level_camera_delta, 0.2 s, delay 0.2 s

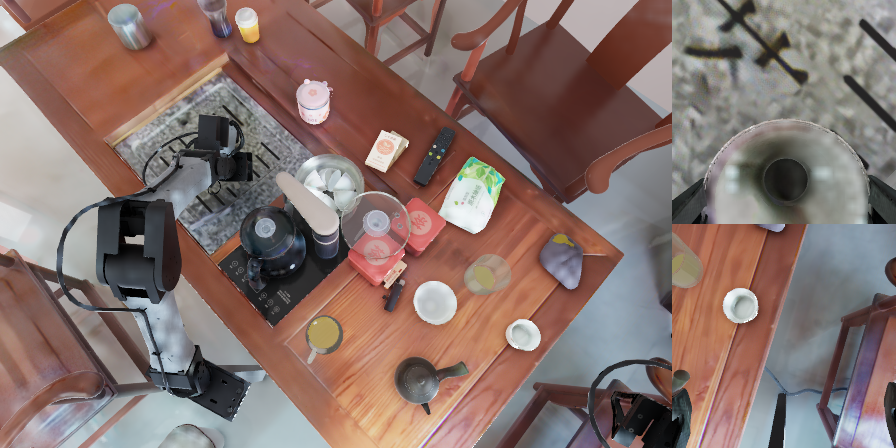R 428 583 -67, 19 89 42, 90 2 -44, 98. L -258 878 463, -2 89 45, 100 2 1, 74. Camera 896, 0 94 34, 100 0 0

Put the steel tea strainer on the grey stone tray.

L499523497498498499485
